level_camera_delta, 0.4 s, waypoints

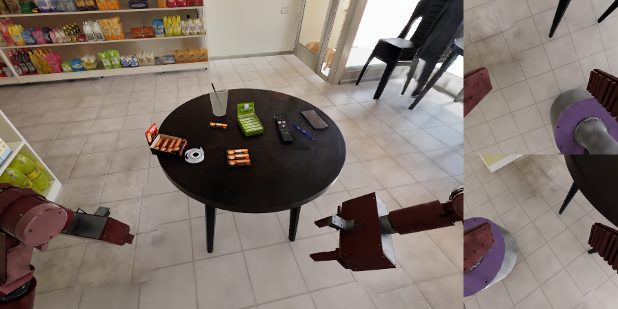R 220 543 268, -61 77 19, 38 8 92, 92. L -316 545 279, 6 95 31, 99 0 -17, 92. Base. Camera 658, 0 68 73, 100 1 0

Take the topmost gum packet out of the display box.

R363449535508456507500 L552437611496504501500 B500500500
